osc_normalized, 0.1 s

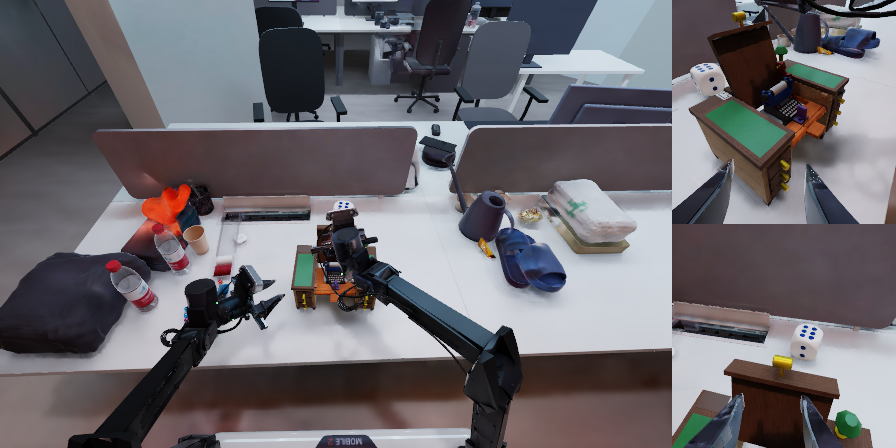R 479 5 279, 93 15 -33, 18 -98 4, 38. L 345 174 201, 58 -78 -25, -80 -60 -2, 48. Camera -57 29 865, 69 -2 -72, -2 -100 1

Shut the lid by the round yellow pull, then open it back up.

[0.018, 0.007, 0.000, 0.013, -0.012, -0.040, 0.15, -0.012, 0.018, -0.007, -0.020, -0.015, 0.012, -0.12]
